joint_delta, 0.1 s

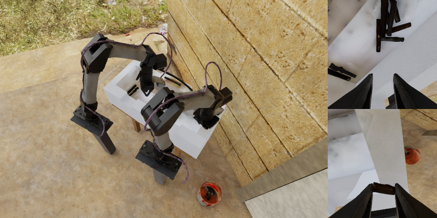R joints -27 84 56 -60 1 -10, 215 -326 550, 2 -3 -100, -31 -95 2, 32. L joints -30 112 79 -67 8 21, 261 29 517, -23 -4 -97, -75 -63 20, 30. Camera -252 -374 1401, 45 26 -85, 50 -87 0

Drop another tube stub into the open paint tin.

R406498533496495442498 L493535507505515527499
